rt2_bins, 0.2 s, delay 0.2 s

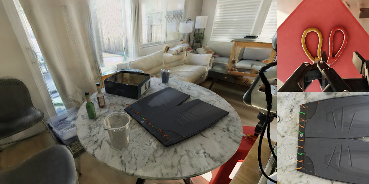R 173 -524 -174, -2 4 -100, 5 100 4, 52. Camera 112 516 515, 72 -53 -45, -61 -79 -3

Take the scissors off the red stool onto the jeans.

0 128 128 128 128 128 128 107
